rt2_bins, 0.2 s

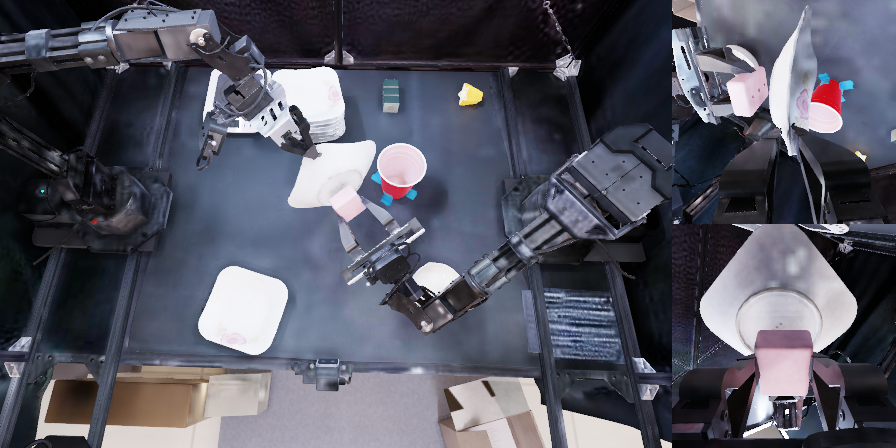R -63 -33 211, 80 59 12, -54 79 -28, 35. L 2 33 281, -25 -51 -83, 82 35 -46, 7. Camera -314 -22 805, 35 2 -94, 3 -100 -1

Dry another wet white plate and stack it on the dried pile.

0 130 129 123 139 122 131 255 128 128 128 127 128 128 255
